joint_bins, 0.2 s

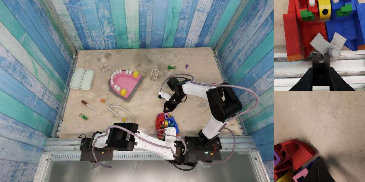R joints 29 99 53 -47 -29 -21, 196 -105 22, -26 41 -87, 68 -56 -47, 0. L joints -103 124 94 -66 -32 -102, 7 -92 49, 55 -3 -84, -3 -100 2, 21. Camera -176 59 924, 50 1 -86, -1 -100 -2

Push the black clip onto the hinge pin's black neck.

128 128 128 128 128 128 0 128 129 130 127 129 126 29
